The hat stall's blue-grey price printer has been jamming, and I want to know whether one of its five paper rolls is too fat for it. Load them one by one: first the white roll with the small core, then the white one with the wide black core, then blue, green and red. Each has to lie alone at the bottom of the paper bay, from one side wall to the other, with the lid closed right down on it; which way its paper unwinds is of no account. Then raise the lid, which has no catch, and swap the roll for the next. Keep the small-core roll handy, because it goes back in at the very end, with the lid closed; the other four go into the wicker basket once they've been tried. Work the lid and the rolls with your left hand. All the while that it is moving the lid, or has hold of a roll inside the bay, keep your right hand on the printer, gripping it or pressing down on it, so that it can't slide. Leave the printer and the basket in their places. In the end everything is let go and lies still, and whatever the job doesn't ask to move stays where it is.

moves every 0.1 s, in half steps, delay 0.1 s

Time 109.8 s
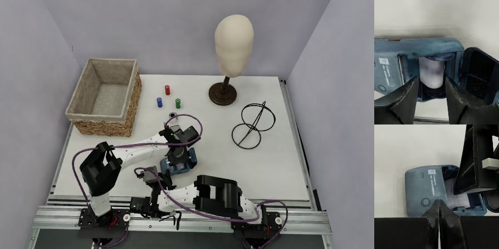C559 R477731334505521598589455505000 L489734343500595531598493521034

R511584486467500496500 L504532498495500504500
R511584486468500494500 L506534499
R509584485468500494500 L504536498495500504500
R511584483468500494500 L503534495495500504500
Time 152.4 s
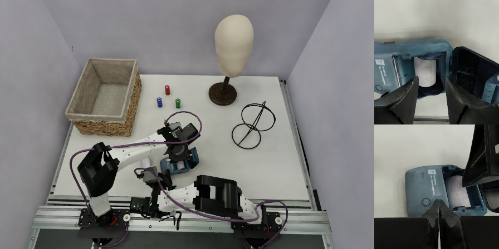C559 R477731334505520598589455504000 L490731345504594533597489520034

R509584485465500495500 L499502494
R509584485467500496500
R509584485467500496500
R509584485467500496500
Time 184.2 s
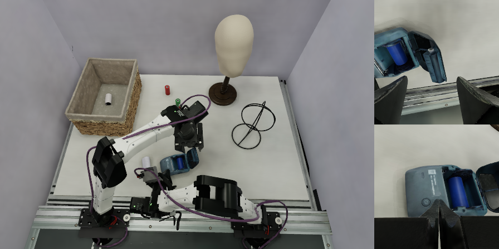C559 R477731334505520598589455504000 L504716348517597518598483498063

R509584485467500496500 L503552518515518514500
R509584485467500496500 L497552520516520512500
R509584485467500496500 L475532513515524509500
R511584486466500493500 L460508508516528508500
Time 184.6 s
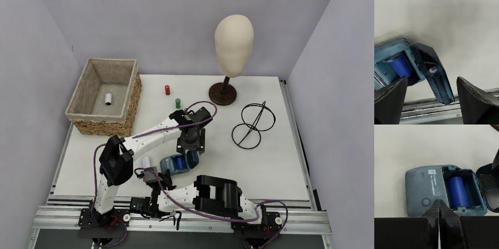C559 R477731334505520598589455504000 L502725349512598518599489489063

R511584486466500493500 L442482502518534502500
R511584486466500493500 L426452499520540498500
R511584483465500495500 L417442501521546496500
R511584483466500493500 L407452499518552502500
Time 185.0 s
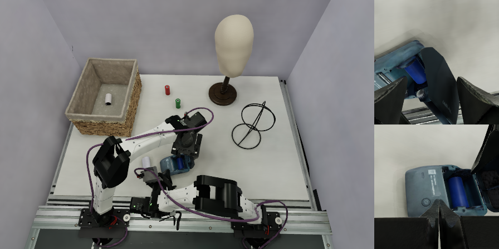C559 R477731334505520598589455504000 L494725347515597519596491473063

R511584483466500493500 L420484496514556508500
R509584485467500496500 L439506495512558512500
R509584485467500496500 L465516500511562509500
R509584485467500496500 L482516503511562505500
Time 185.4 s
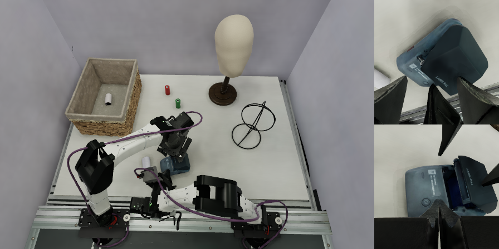C559 R477731334505520598589455504000 L481728344512598516586498450063

R511584486466500493500 L501502506512562500507
R511584486466500493500 L516492508511562497507
R511584486465500495500 L534476502509562496516
R509584485465500495500 L545470495507564497511
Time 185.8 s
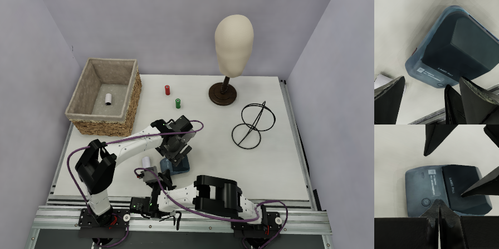C559 R477731334505520598589455504000 L480730344513598513570500428073

R509584485465500495500 L556464490504564498518
R511584483466500493500 L555466487501564498511
R511584483466500493500 L539476486500564500511
R509584485465500495500 L525486487499562502500
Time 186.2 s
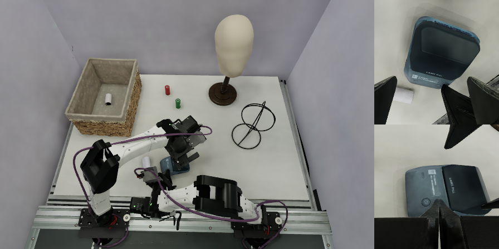C559 R477731334505520598589455504000 L487727343517598509546500411091

R509584485467500496500 L512500491502552501500
R509584485467500496500 L510508495503542499500
R509584485465500495500 L510508499504530498500
R511584486466500493500 L510512499502520497492
